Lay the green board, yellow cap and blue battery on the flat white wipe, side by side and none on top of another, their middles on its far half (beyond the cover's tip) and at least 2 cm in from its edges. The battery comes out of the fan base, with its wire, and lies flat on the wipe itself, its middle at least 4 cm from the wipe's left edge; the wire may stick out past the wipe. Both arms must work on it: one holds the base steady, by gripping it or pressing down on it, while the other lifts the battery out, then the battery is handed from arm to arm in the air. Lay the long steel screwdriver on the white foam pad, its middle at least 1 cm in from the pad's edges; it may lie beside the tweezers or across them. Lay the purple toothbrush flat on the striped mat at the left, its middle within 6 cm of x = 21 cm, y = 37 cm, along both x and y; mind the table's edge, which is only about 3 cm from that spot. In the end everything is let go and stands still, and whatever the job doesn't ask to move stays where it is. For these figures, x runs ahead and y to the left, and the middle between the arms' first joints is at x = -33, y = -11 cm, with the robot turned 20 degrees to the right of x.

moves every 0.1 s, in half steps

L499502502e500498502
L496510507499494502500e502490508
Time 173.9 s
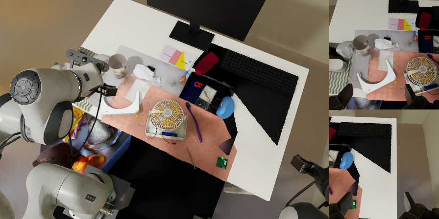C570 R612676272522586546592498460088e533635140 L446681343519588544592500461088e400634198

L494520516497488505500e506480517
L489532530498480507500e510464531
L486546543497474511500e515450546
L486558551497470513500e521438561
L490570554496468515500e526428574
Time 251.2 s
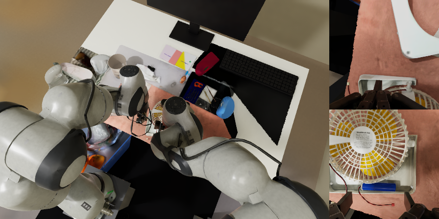C570 R507761318499600500599501487088e549618237 L476761333507598481518517597000e434609276

R490552500 L520512499
R492542502 L520524499
R493530504 L518532498
R495520505 L516534498
R497510503 L515536501
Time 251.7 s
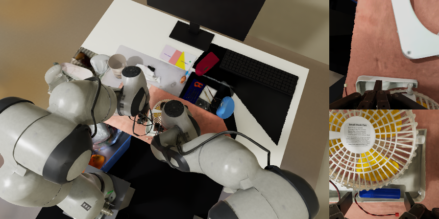C570 R506769318499600499599501486088e548622242 L476764333507598479518519596000e436610279

R499504502 L515532501
L515524501
L517520502
L517516502
L515514503
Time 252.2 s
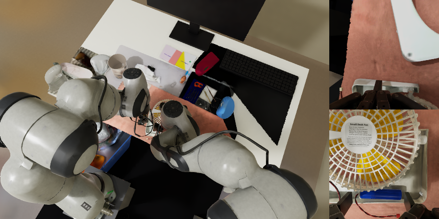C570 R506770318499600500599501486088e547622243 L477768333507598479518519596000e439612281

L515514501
L513514501
R504498501 L515516501
R504498501 L515516501
L515516501
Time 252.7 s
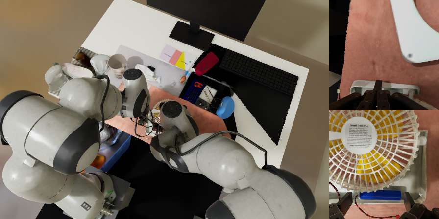C570 R506770318500600500599500486088e547622242 L477769333507598479518519596000e439612283

L513512501
L513512501
L513512501
L513512501
L512512499
L510512498
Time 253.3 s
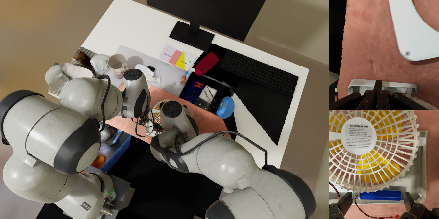C570 R506770318500600500599500486088e547622243 L478769334508598481518518597000e440612283

L507512494
L502512493
L500510492
L500510492
L500510492
L500510492
L500510492
L500510492
L500510492
L500510492
R501504498 L500510492
R501510498 L500510492
R501510498 L500510492
R501510498 L500510492
R501516498 L500510492
R501522498 L500510492
R501526498 L500510492
R500530498 L500510492
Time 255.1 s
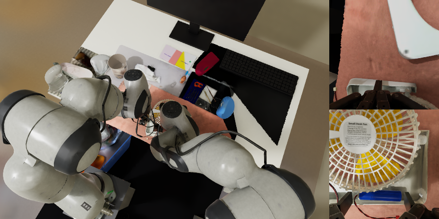C570 R506771318501600500599499487088e546623243 L478769334508598481518517597000e440612283

R500530500 L500510492
R499530502 L500510492
R499526502500504502500 L500510492
R499524502 L500510492
R499520502 L498510492
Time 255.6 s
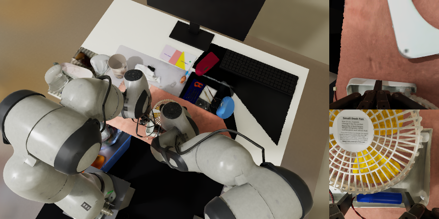C570 R506773317501600499599499486088e546624244 L479769334508598481518517597000e440612283

R497518503 L498510492
R497516503 L498510492
R497516503 L498510492
R497514505 L498510492
R497510505 L498510492
R499504504 L498510492
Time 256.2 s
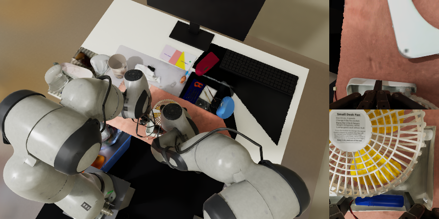C570 R506775317500600499599500485088e546625245 L479769334508598481518517597000e440612283

R499498504 L498510492
R499496504 L498510492
R499494504 L498510492
R498496500 L498510492
L498510492
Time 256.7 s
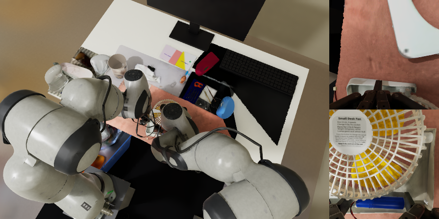C570 R506775318500600500599500485088e546625246 L479769334508598481518517597000e440612283

L498510492
L498510492
L498510492
L498510492
L498510492
L498510492
R499500496 L498510492
R501500496 L498510492
R501500496 L498510492
R501500498 L498510492
R503500497 L498510492
R503500497500502500460 L498510492
R501500498500502500460 L498510492
R501500498500500500460 L498510492
R501502496500500500460 L496510493
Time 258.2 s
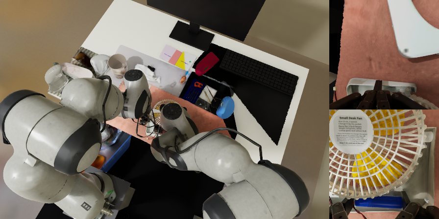C570 R506775318500600500599500485079e546625246 L479769334508598481518517597000e440612283

R501502498500500500460 L496510493
R501502498500500500460 L496510493
R501502498 L496510493
R501502498 L496510493
R501502498 L496510493
R501502498 L496510493
R497502497 L496510493
R491500498 L496510493
R487500499 L496510493
R484498500 L496510493
R480498501 L496510493
R476496502500498500490 L496510493
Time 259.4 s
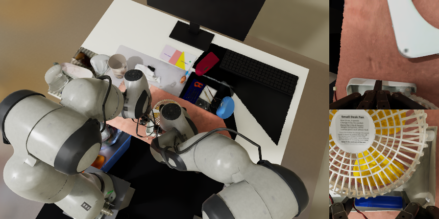C570 R505775318500600500599500485078e545625245 L479769334508598481518517597000e440612283

R478492503 L496510493
R482490502 L496510493
R485484506 L496510493
R487480505 L496510493
R489474505 L496510493
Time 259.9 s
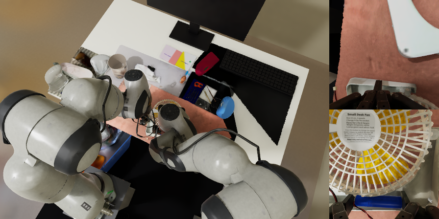C570 R504775317500600500599500485077e545625245 L479769334508598481518517597000e440612283

R489468505 L496510493
R489460505 L496510493
R489452505 L496510493
R491438504 L496510493
R491426504 L496510493
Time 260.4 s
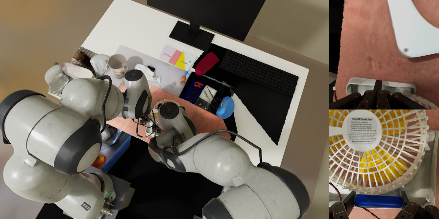C570 R504771317501600500599499485076e545623243 L479769334508598482518517597000e440612283

R488404503 L496510493
R488388503 L494510493
R491404504 L494510493
R495420503493506512490 L490498494508510492500
R499438502485516522490 L486484493517518484500
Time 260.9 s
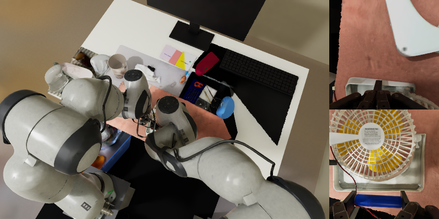C570 R502758317499600498598501480076e548618236 L479770335510598483521515597000e440612282

R501448506478522530490 L478470493525524475500
R505450513477524532490 L470456487528526471500
R503446520477526534490 L464442486530528470500
R499444521477526534490 L462430489531528468500
R495444522478526536490 L466420494533528465500
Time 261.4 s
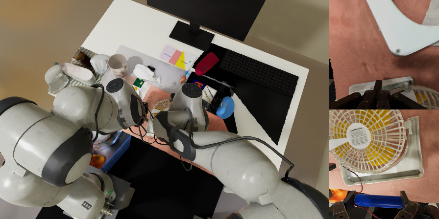C570 R504753316480597485591513462076e552617236 L477768335524597494536497593000e437610278

R492444525478526536490 L470416495535530465500
R492446527478526536490 L472416496535530465534
R491448531478526536490 L475416498534528463534
R490452535478528538490 L483414496531528459532
R489458540480528538490 L490414494531530457518
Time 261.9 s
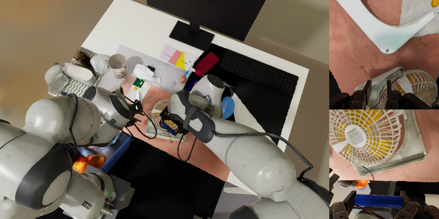C570 R504746317457587477577522440076e557617237 L472759336542591506550471581029e428607267

R488464544478528538490 L499412494532530455505
R487468546478528538490 L503410495532530455500
R486470551478528538490 L513410495532528455500
R486472553478528538490 L519410495534528455500
R487474555478530538490 L528414495534528455500
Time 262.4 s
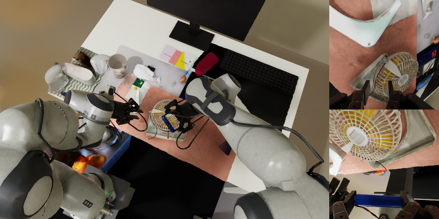C570 R502740321434571476555525421076e561620242 L471749337564576511556444561034e419606259

R487474557478530538490 L534418496534528455500
R487474557476532539490 L538422497534528455500
R487474557476532539490 L543426498535528457500
R488474559476532537490 L545430499533528457500
R488474559476532537490 L546436503533528457500
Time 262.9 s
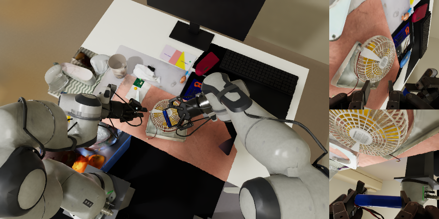C570 R500738327416552482532521408076e566624247 L478740336582556510549422538034e416606260

R488476561474534537490 L545444506531528459500
R490476560474534537490 L544452510531530459500
R491478558476532537490 L540462513528528462500
R492478553481528531490 L536468514525524467500
R495478548484524529490 L530474513520520472500
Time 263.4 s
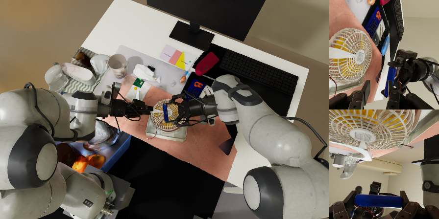C570 R499737333406533494510510401076e570628252 L486734336593537503536408514034e420607269

R497480540491516521490 L521476511514514480500
R499478537492514518490 L518474508512512481500
R498478535492514518490 L516470506512512481500
R499478537490514519490 L517466504513512478500
R498480535490514519490 L517466504513512478500
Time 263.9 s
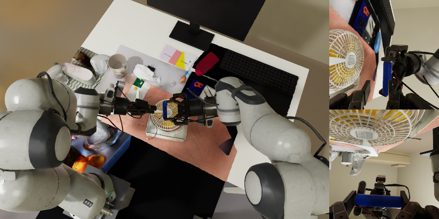C570 R498736336403525500500503400076e572630254 L490734337596529498529404504034e424609278

R500482533490514519490 L517468504511512479500
R501482531494512516490 L512472505508508484500
R502484526497508513490 L505474505505504486500
R503482522500504510490 L501474504502502489500
R505482519502504508490 L500472500502502491500
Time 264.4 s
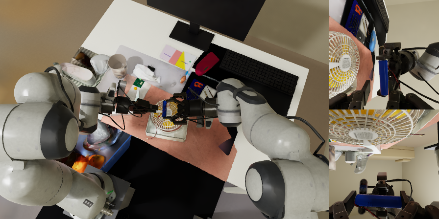C570 R497736337402521504496499400076e573632255 L492734337597525495525403499034e427610282

R503480520502504508490 L500470500502502491500
R503480522502504508490 L500470500502502491500
R504484517501502506490 L498474499500502492500
R504490516 L496480499
R502498510 L495488497
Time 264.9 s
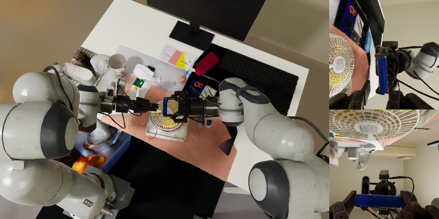C570 R498733340402518506494500400076e574632255 L492730338598520496520402499034e426610282

R499502504 L497494495
R496504501 L498496492
R498504499 L498498492
L499498494
L499496496
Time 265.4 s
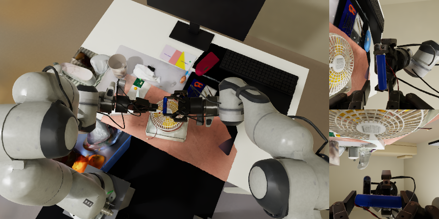C570 R498733340402517506494499400076e575633255 L492730337598520495520402499034e426610282

L500496498
L500496500
L500496500
R499500496
hold
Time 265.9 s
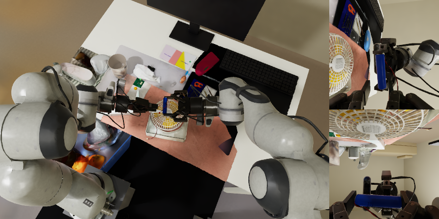C570 R498733341402517506494499400076e575633255 L492730337598520494520402498034e426610282

R499500496
hold
hold
hold
hold
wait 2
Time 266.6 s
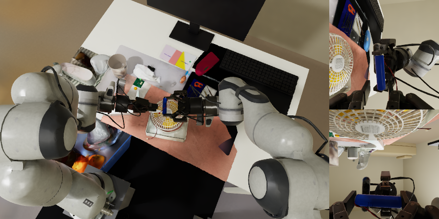C570 R497734340402517505495499400076e575633255 L492730337598520494520402499034e426610282

hold
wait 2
L516502500494498501500
L529502501490498500500
L535504502490498500500
L542506504494498501500
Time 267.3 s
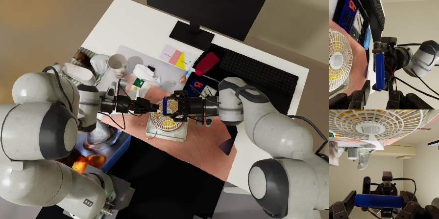C570 R497734340402517505495499400076e575633255 L493730336598520493520402503034e426610282

L543508508
L542510510
L538512511
L534512512
L534514514
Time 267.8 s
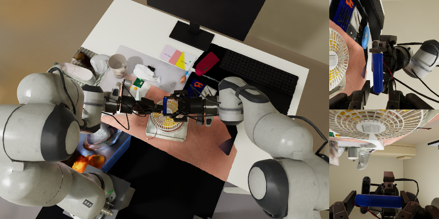C570 R497733340402517505495499400076e575633255 L497729336598520492520402504034e427610282

L534514514
L532516513
L528516514
L522516513
L518516514
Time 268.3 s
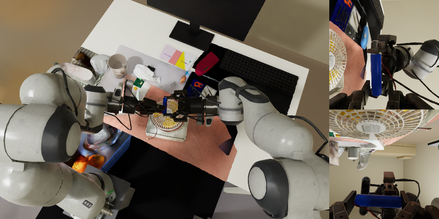C570 R497733340402517505495499400076e575633255 L500729335598520492520402504034e428610281

L518516514
L518516514
L515514511
L510514508
L506512507
